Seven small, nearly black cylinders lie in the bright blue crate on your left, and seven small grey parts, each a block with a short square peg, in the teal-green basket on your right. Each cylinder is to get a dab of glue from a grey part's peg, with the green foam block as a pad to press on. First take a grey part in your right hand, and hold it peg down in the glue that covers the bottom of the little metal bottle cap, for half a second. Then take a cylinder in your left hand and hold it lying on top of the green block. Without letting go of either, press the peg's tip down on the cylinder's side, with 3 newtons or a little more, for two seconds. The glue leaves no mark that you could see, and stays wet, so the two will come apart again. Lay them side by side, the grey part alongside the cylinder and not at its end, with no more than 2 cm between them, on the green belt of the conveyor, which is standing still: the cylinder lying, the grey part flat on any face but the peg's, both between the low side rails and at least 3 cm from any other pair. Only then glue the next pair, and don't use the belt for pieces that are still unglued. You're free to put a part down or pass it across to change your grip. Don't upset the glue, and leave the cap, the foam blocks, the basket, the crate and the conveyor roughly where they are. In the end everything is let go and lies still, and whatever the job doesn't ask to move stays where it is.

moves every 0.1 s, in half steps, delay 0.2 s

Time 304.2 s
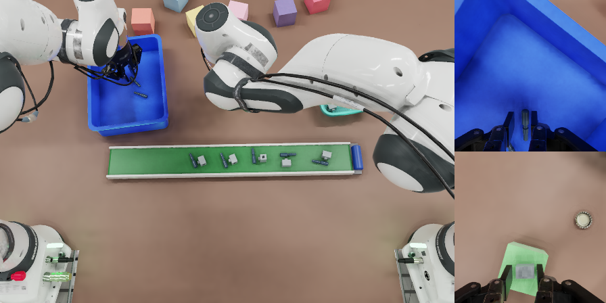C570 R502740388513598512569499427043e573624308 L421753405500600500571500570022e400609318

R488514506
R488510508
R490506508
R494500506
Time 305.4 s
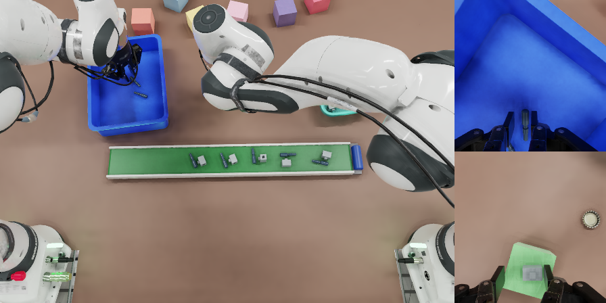C570 R500742390513598513569500427050e573626309 L421753405500600500571500570022e400609318

R508458486472500526500
R510460482456498544500
R516464484444496556500
R520470484438494566500
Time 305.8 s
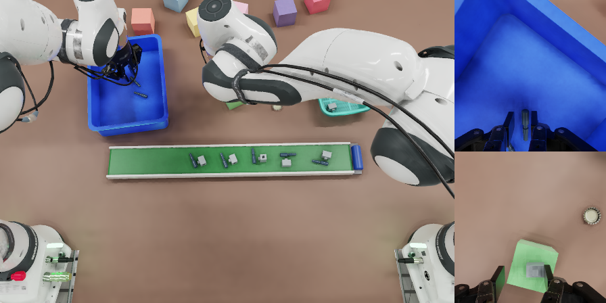C570 R499740390506600506567500426050e575625312 L421753405500600500571500570022e400609318

R520476482436494568500
R514482480438494568500
R504488478442496568500
R494500482454496556500
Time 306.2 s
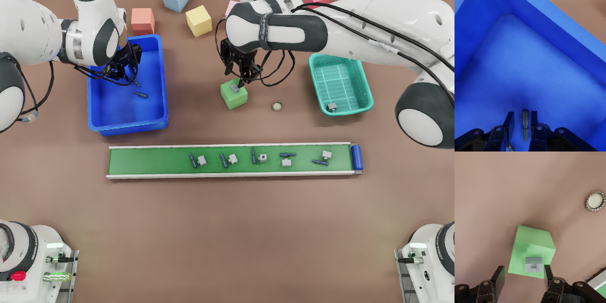C570 R503736391471591471567498426050e588624325 L421753405500600500571500570022e400609318

R486510488464496546500
R478520490480496530500
R474524490490498520500
R474524490496498512500
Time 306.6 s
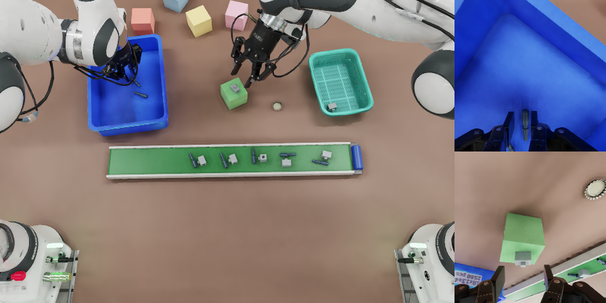C570 R505736390452574453568497427050e596628334 L421753405500600500571500570022e400609318

R478522488498498508500
R484518492500498508500
R488518494500498508500
R490516496502498508500
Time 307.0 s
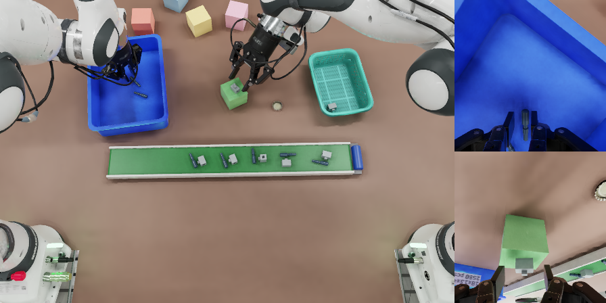C570 R504740389451572451568497427050e596632336 L421753405500600500571500570022e400609318

R490514496502498508500
R490510496502498508500
R490508498502500508500
R488506498502500508500
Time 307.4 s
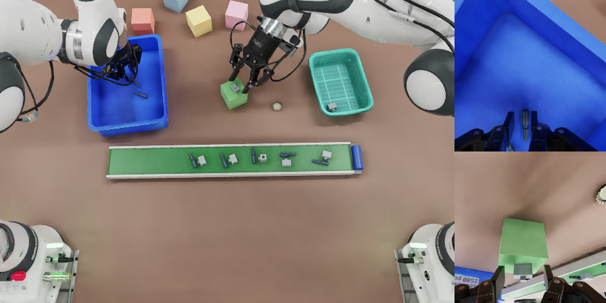C570 R504742389451572451569497427050e596633337 L421753405500600500571500570022e400609318

R488506498502500508500
R490506498502500508500
R490506498502500506500
R492506498
R494504498
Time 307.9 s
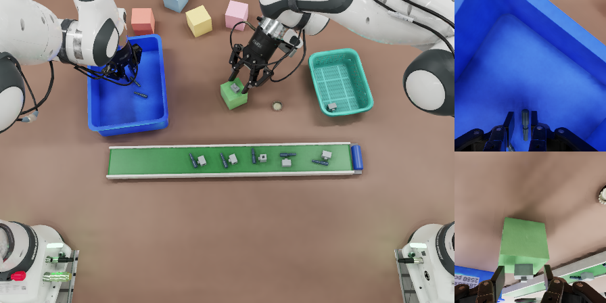C570 R503742389450571451569498427050e596633337 L421753405500600500571500570022e400609318

R496502496
hold
hold
hold
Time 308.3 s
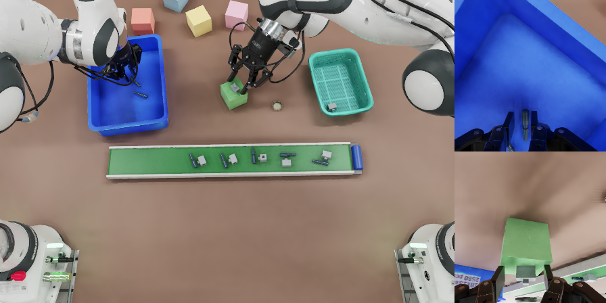C570 R502743389449571451569499427050e595634337 L421753405500600500571500570022e400609318

hold
hold
R504500500
R504500500
R504500500
R504500500
R504500500
R504500500
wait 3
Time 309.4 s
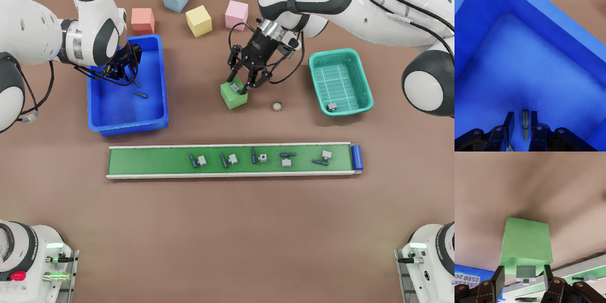C570 R502743389449571451569499427050e595634337 L421753405500600500571500570022e400609318

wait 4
R500498498500500500460
R500498498500500500460
R500498498500500500460
R500498498500500500466
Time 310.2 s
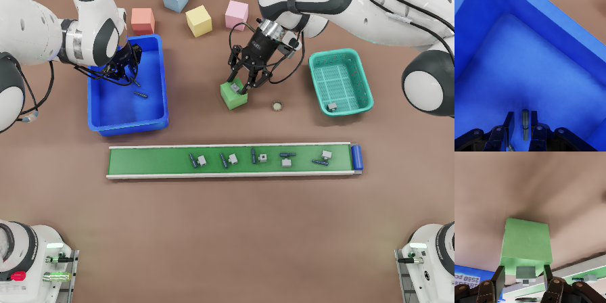C570 R502743389449571451569499427034e595634337 L421753405500600500571500570022e400609318

R500498498500500500477
R502498500500500500477
R502498500500500500477
hold
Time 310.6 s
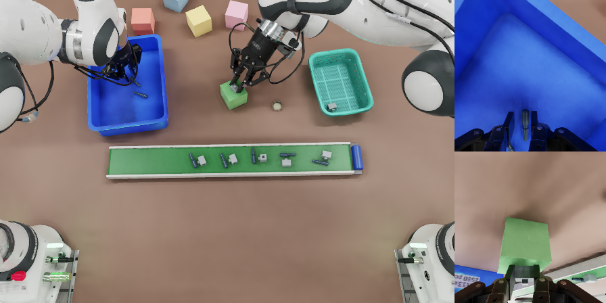C570 R502743388449571451569499427023e595633337 L421753405500600500571500570022e400609318

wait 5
R500498500
hold
R500490500
R500482500
R500470500506500494490
R500462498512500486490
R500468496528500468490
R500476494542500452490
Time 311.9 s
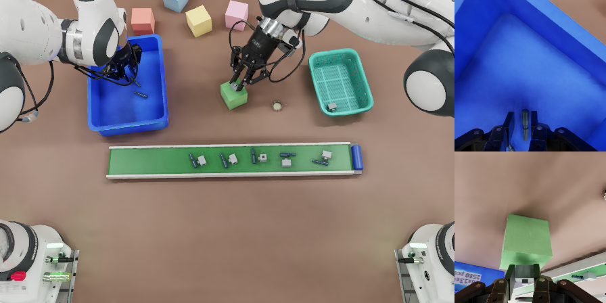C570 R502740389449571452569500427023e595631336 L421753405500600500571500570022e400609318

R500488492554500438490
R498494490562500432490
R500498492564500430490
R502502498566500430490
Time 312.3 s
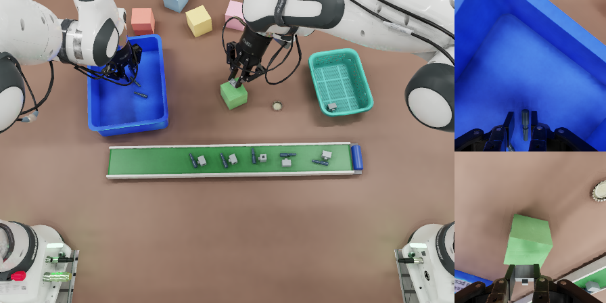C570 R501736389470591472569500427023e588623324 L421753405500600500571500570022e400609318

R504506504566500430490
R502508512566500430490
R500508516568500432490
R496510520568500430490
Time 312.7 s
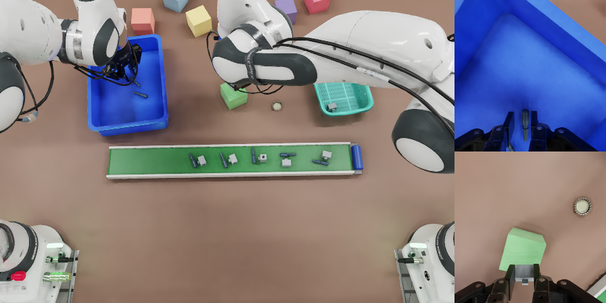C570 R501735386501600500569499428023e579620311 L421753405500600500571500570022e400609318

R488514528568500432490
R480516532568500434490
R476524536558498446490
R474530536548498458490
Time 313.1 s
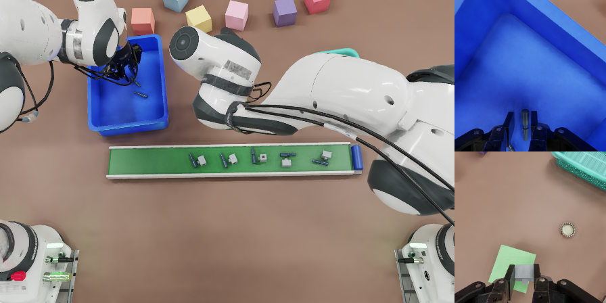C570 R504735384534590528568497427023e568625299 L421753405500600500571500570022e400609318

R478528534534496472490
R482522532524498484490
R486508530518498490490
R486498524516498494490
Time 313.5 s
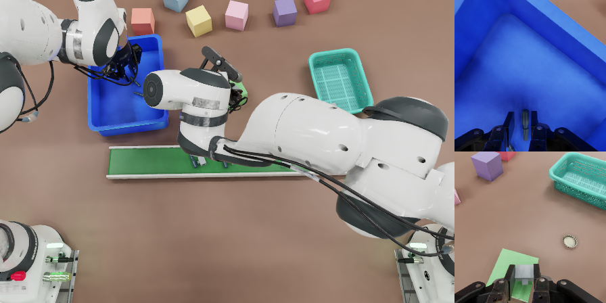C570 R503740385549576543568497427023e560637294 L421753405500600500571500570022e400609318

R486494520514498494490
R486496516514498494490
R486498514512498494490
R486500512512498494490
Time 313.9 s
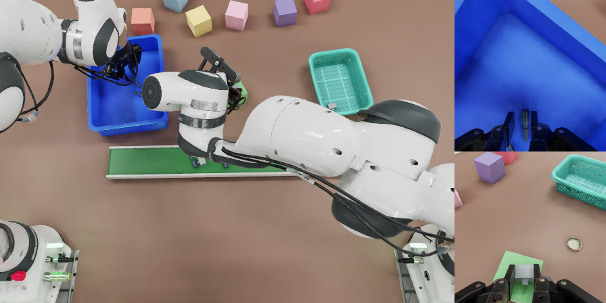C570 R502740386550574544568498427023e558640295 L421753405500600500571500570022e400609318

R486502510510498496490
R486506506508498498490
R490504502
R494502500
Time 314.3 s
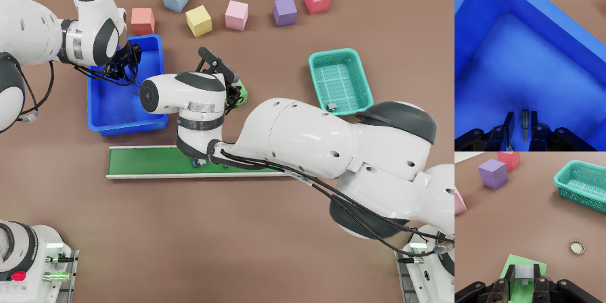C570 R502740388551571548569500427023e558642295 L421753405500600500571500570022e400609318

hold
R502496498
R502496498
R504496498
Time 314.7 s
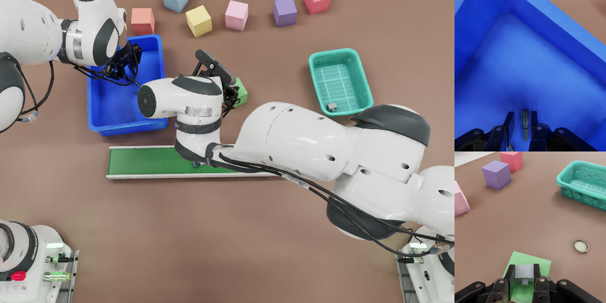C570 R500740388551570549569500428023e557644295 L421753405500600500571500570022e400609318

R504498498
R504498498
R504498498
R504498498
R504498498
R504498498
R504498498
R504498496
R504500496
R502502496
hold
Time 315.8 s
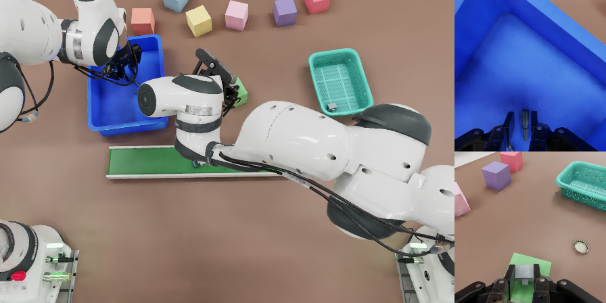C570 R501740388551570549569500427023e557643295 L421753405500600500571500570022e400609318

hold
hold
hold
hold
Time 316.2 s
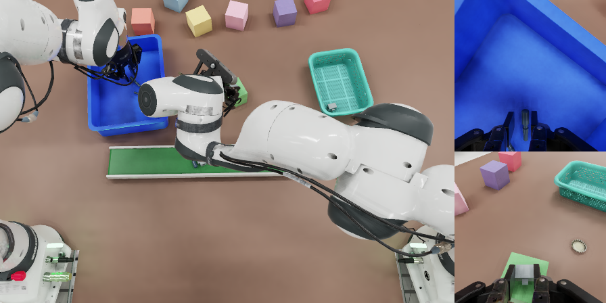C570 R501740388552571549569500427023e557643295 L421753405500600500571500570022e400609318

R498502504
R498504504
R498508506
R498512508
R498516508
R496520508
R496518506
R496518506
R494516506500500498526
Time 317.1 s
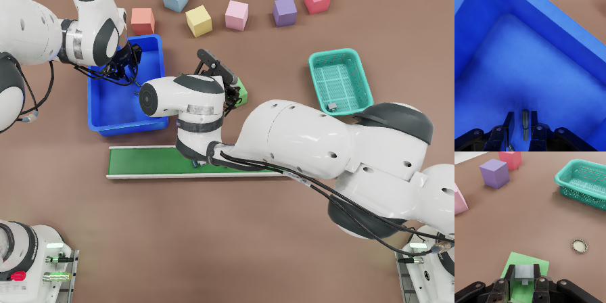C570 R501741388551571548569500427023e558643295 L421753405500600500571500570022e400609318

R494514508500500498526
R494514508500500498526
R494512508502500498518
R494512508502498500507
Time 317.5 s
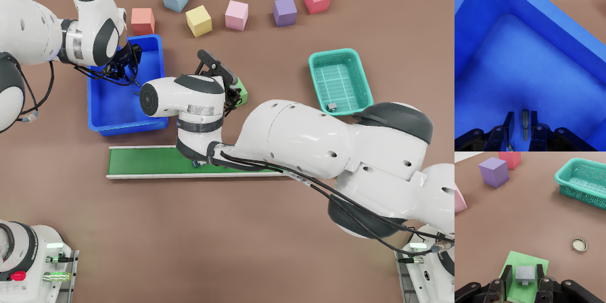C570 R502741388551571548569499427042e557643295 L421753405500600500571500570022e400609318

R492508506
R492504506
R494500506
R496498504
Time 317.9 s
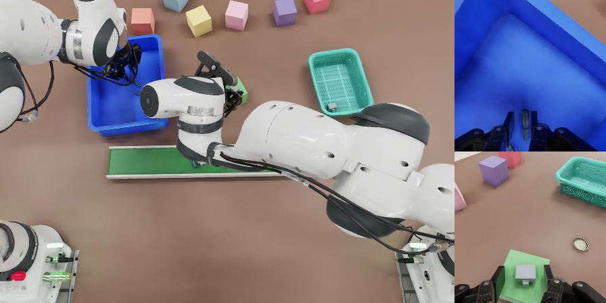C570 R501743388551571548569499428049e557645295 L421753405500600500571500570022e400609318

R500496504
hold
hold
R502496498
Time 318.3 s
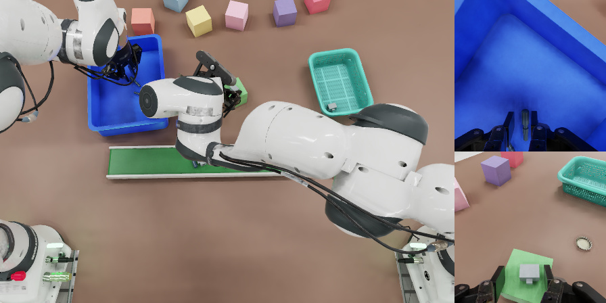C570 R500743389551571549569500428049e557645296 L421753405500600500571500570022e400609318

R502494496
R502482496
R504472494496500500500
R504466494486500512500
R506462490476500522500
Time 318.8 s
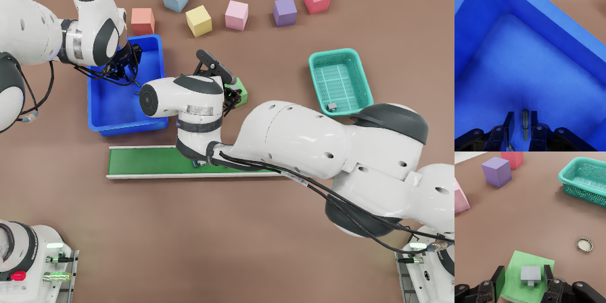C570 R500742390551571549569501428049e557644296 L421753405500600500571500570022e400609318

R510470486456500540500
R520478482440502554500
R524484476430502564500
R526484470428500568500
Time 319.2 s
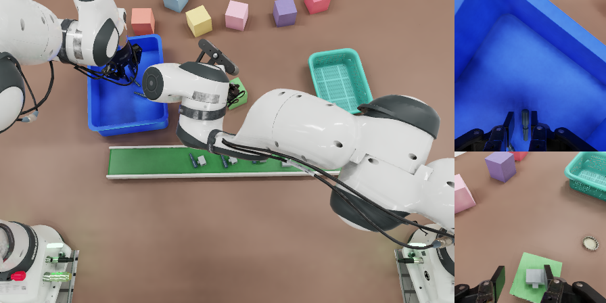C570 R499740392539583540569502428049e562638300 L421753405500600500571500570022e400609318

R522484464428498570500
R514484458430498570500
R508484456432498570500
R504484460434498570500
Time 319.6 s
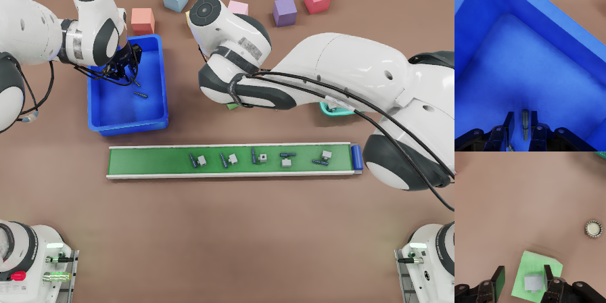C570 R502739394507600506568500427049e575627313 L421753405500600500571500570022e400609318

R500484466436498570500
R498482468436498570500
R494482470440498564500
R488486476444498560500
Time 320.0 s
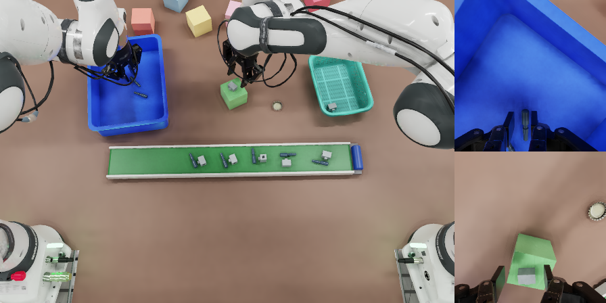C570 R504739392473593474568499427049e588625325 L421753405500600500571500570022e400609318

R480494482458498546500
R472500486472498534500
R468506486484498522500
R466506482490496514500
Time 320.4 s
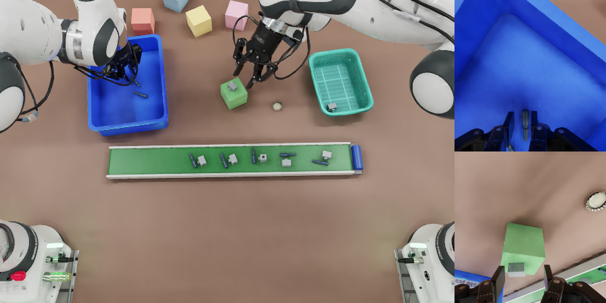C570 R507739392454577456568499427049e596628334 L421753405500600500571500570022e400609318

R468500480492496510500
R474496482494498510500
R480494484494498508500
R484492484496498508500
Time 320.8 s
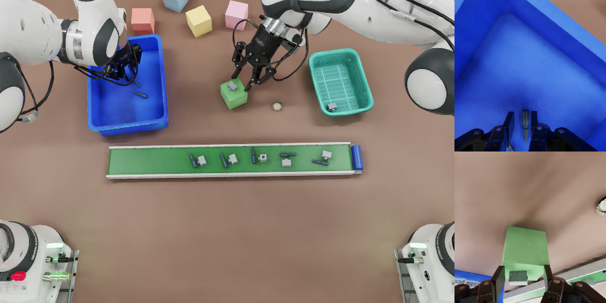C570 R505743391451573453568499427049e596633337 L421753405500600500571500570022e400609318

R482490486496498508500
R482490486496498508500
R482490486496498508500
R482490486496498508500
R482488486496498508500
R482488486496500508500
R486488488496500506500
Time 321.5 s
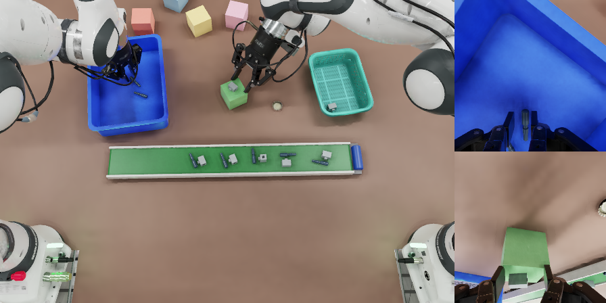C570 R505744391451573452569499427049e596633338 L421753405500600500571500570022e400609318

R492492492
R498496494
R502496498
hold
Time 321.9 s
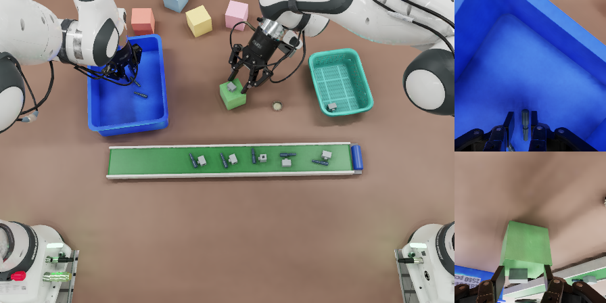C570 R503743389449571452569500427049e596634337 L421753405500600500571500570022e400609318

hold
hold
hold
hold
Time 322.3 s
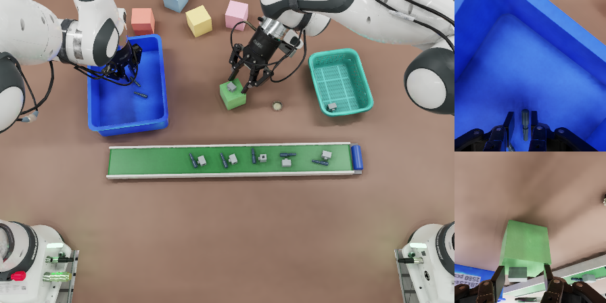C570 R503742389449571451569500427049e596634338 L421753405500600500571500570022e400609318

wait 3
L500500502
R500498500
R496496500 L502498504
R492494500500502500500 L502498506
R486496502 L502498506
R482496502500506500500 L502498506
R482500504 L502500506
R482502506502506498500 L502500506
R486506508502506498500 L502504506
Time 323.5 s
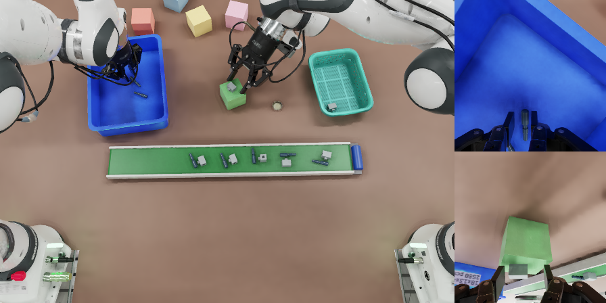C570 R502742389448570451569500427049e596634338 L421753405500600500571500570022e400609318

R488506508502506496500 L502508504
R490508508502504496460 L502514504
R490508506500504496460 L500520504
R492508506500504496460 L500524502
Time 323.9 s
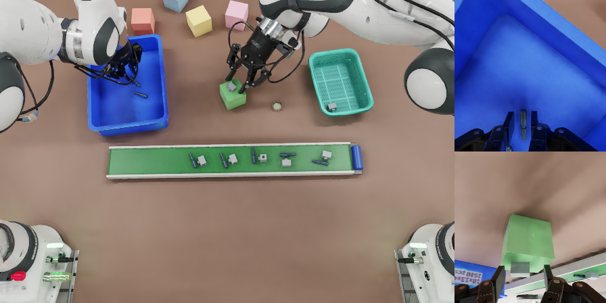C570 R501741389447570451568500427049e596634338 L421753406500600500571500570022e400609318

R492508508500504496467 L500526502
R492506508500504496478 L498528502
R492504508502504496478 L498526504
R492496506502504498478 L498524506
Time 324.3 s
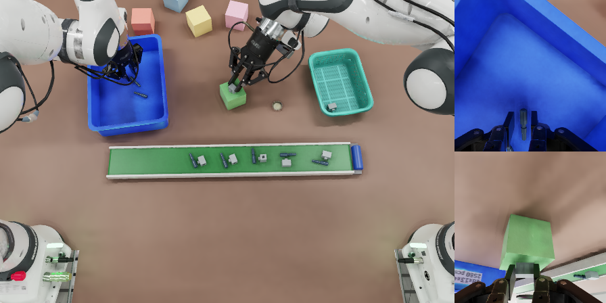C570 R501742389447570451568500427023e596634338 L421754405500600500571500570022e400610319

R496488504 L500522506
R508472502506498492490 L500520506
R516460498510496486490 L502518508
R538458492526490470490 L502514510
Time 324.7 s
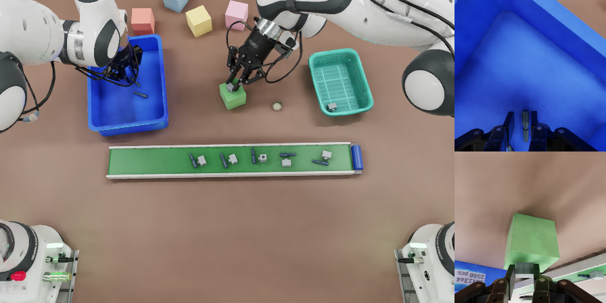C570 R499741390447570453567500426023e595633337 L421755405500600499571501570022e400610319

R560460484542482454490 L504508508
R576468476556478442490 L504502506
R588474466564476438490 L504498502
R598480460570474438490 L502496500
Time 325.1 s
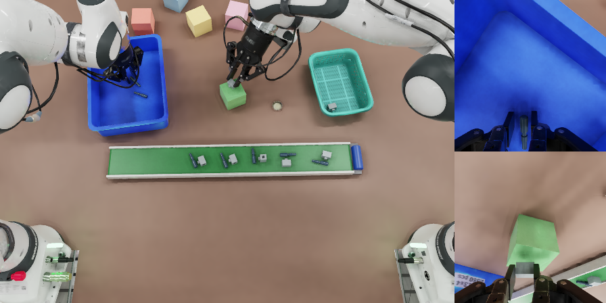C570 R502738391462585462571500430023e592627330 L421757406499600500571501570022e401612320

R608484460570474438490 L500496498
R612486462572474442490 L500498496
R614486464572476444490 L500498496
R610484466572476450490 L500498496
